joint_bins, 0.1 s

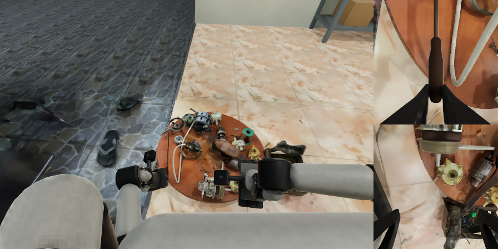R joints -32 54 -81 -130 -2 72 -10, 334 -130 166, 29 -3 -96, 95 -11 29, 89. L joints 29 3 7 -119 6 69 -22, 416 146 49, 42 -40 -82, 3 -89 45, 15. Torso joints 83. Base. Camera 65 58 744, 69 0 -73, 0 -100 -1

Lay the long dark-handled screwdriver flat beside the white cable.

128 128 128 128 128 128 128 255 126 126 127 135 126 124 130 0 128 128 128 128
